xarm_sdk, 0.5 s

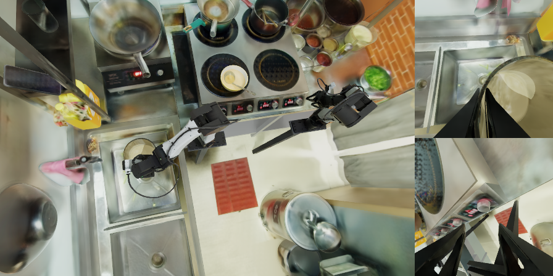R 135 -348 367, 41 33 -85, -50 -70 -51, 57. L -96 652 414, 1 63 -78, 100 -2 0, 11. Camera -212 437 1382, 21 -14 -97, -18 -98 10
right.set_servo_cartesian([134.9, -348.1, 367.0, -149.2, -6.9, -39.6])
right.set_gripper_position(490)
left.set_servo_cartesian([-96.0, 652.2, 413.6, 180.0, -38.9, 88.7])
left.set_gripper_position(93)

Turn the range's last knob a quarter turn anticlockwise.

right.set_servo_cartesian([138.7, -341.6, 350.9, -149.2, -6.2, -39.5])
right.set_gripper_position(498)
left.set_servo_cartesian([-105.6, 663.5, 382.5, 179.1, -38.8, 89.7])
left.set_gripper_position(0)
